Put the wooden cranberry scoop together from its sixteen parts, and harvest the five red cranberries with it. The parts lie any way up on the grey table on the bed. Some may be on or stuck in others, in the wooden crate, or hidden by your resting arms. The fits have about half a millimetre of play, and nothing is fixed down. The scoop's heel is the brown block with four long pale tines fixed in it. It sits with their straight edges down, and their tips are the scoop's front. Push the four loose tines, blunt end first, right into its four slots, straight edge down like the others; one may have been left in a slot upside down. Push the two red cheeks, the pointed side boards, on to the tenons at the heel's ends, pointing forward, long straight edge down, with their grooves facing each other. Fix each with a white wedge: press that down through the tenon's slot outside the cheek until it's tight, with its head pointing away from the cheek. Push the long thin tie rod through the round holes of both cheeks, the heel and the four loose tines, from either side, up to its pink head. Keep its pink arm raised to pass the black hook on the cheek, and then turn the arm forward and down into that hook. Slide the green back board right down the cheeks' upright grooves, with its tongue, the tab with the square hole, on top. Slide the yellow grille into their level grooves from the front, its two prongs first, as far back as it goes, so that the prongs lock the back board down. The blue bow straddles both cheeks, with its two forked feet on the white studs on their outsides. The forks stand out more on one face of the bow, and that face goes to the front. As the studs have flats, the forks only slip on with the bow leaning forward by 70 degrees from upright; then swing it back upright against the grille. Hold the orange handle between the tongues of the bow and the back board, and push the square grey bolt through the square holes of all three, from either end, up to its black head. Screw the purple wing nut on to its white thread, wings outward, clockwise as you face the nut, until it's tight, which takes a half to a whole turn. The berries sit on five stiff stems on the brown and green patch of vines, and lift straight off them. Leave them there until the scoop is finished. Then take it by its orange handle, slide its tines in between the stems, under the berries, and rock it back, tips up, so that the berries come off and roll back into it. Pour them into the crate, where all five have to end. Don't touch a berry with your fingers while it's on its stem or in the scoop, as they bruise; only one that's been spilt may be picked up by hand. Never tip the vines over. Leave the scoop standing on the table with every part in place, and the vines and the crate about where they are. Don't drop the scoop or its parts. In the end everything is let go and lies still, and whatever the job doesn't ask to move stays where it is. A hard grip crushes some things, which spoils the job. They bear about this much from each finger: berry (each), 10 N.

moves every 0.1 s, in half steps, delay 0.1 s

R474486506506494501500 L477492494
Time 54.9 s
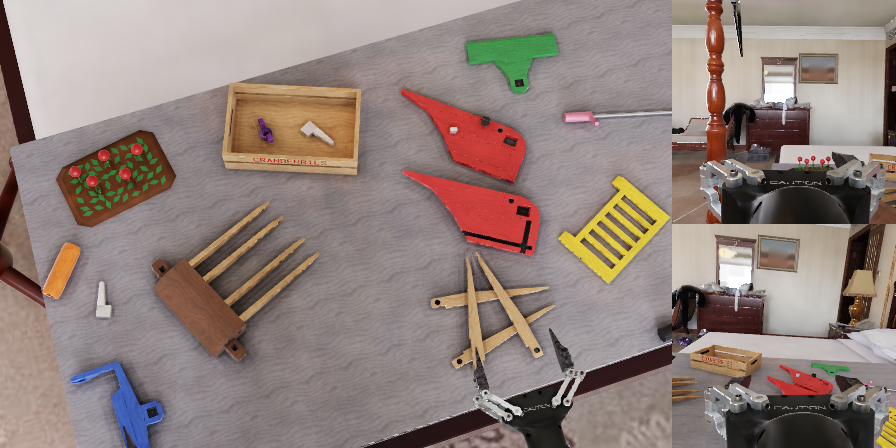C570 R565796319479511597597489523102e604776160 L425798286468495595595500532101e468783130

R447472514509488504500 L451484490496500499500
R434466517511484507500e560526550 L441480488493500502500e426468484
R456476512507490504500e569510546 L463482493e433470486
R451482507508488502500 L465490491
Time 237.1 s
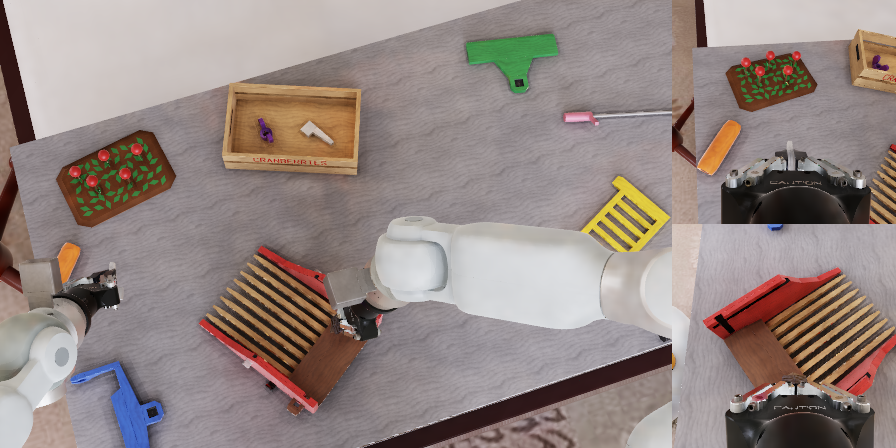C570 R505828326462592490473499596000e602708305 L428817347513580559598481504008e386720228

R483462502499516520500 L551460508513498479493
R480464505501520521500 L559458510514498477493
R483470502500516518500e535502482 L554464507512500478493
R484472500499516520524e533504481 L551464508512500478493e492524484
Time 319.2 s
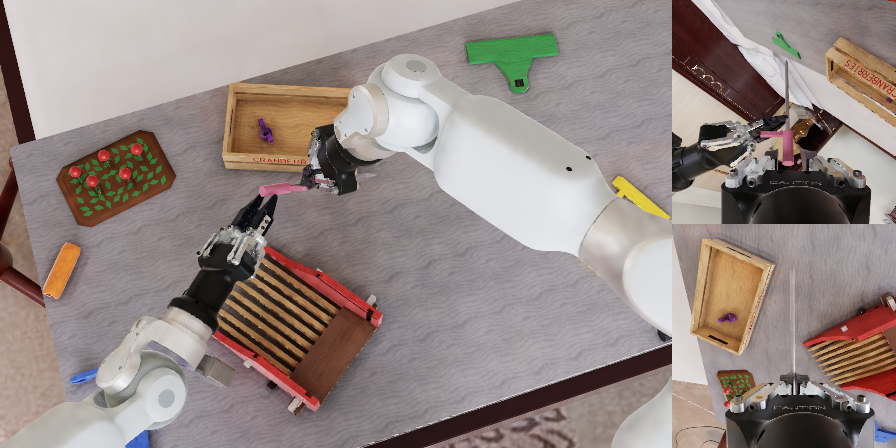C570 R495789367461592506532520407005e591699306 L482780362547508588431566530029e389739239

L508498508
L508500510
L509502513
L506502508500502500471
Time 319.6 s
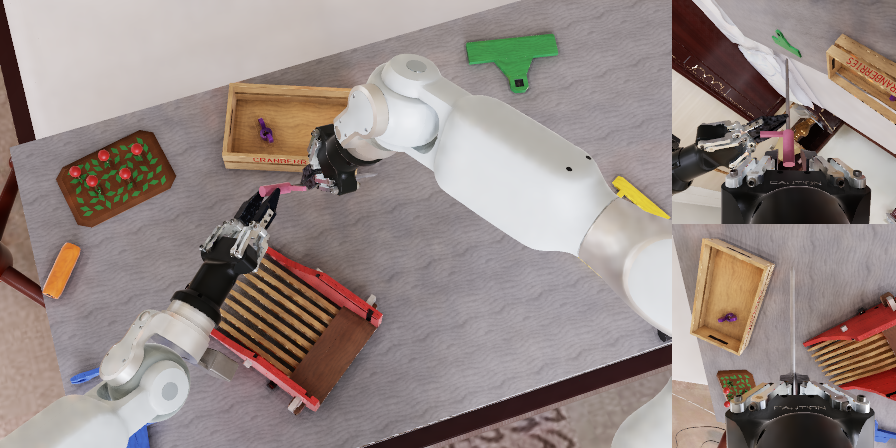C570 R495789367461592506532520407005e591699306 L484780364547508588431566531029e389740240

L503500503500502500471e500512498
L502498500500500500482e499512496
L500500500500498500487
L500500500500500500487
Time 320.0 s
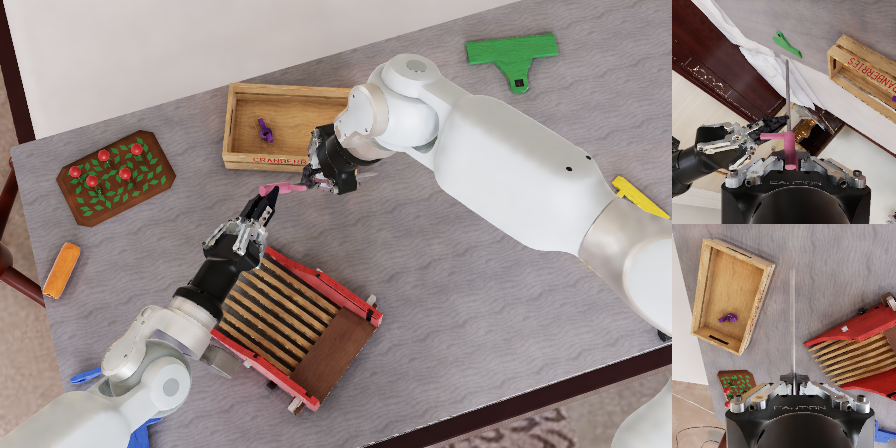C570 R495789367461592506532520407005e591699306 L484780365548508587431566531014e390741240

L500500500500500498487
hold
hold
hold
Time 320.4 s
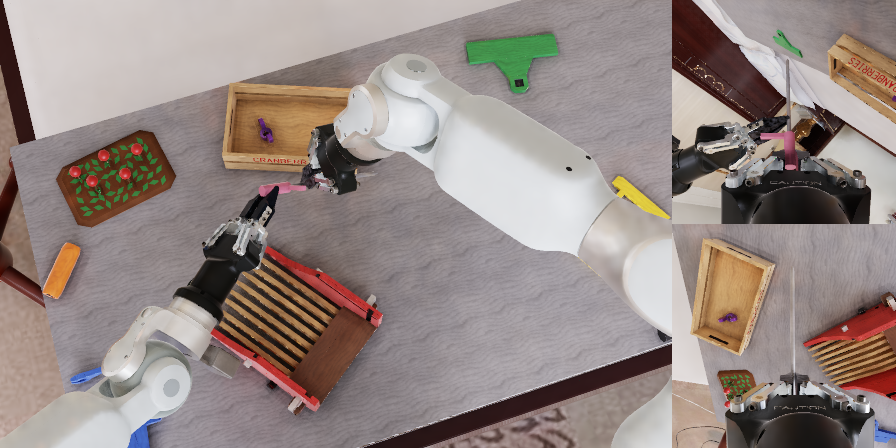C570 R495789367461592506532520407005e591699306 L484780365548508587432566531014e390741240

hold
R500502498500498500514
R500502498500498500513
R500500500500500500510
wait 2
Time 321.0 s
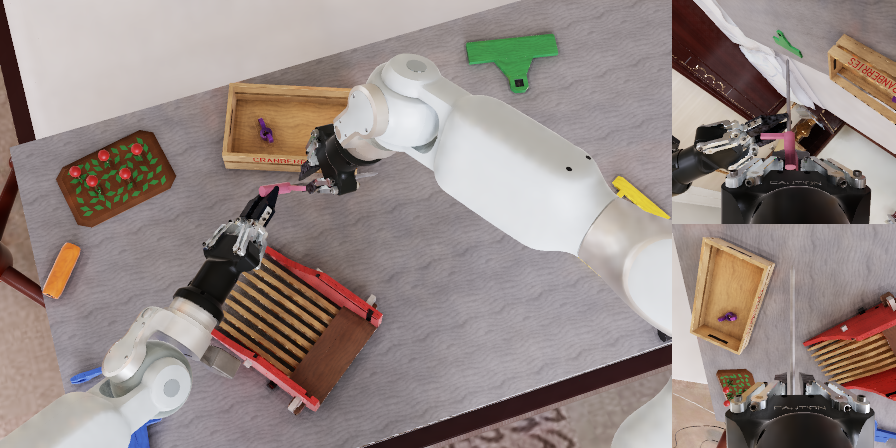C570 R495789367461592506533520408017e591699305 L484780365548508588432566531014e390741240

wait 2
R511478498
R521454497
R535422500
R541404500
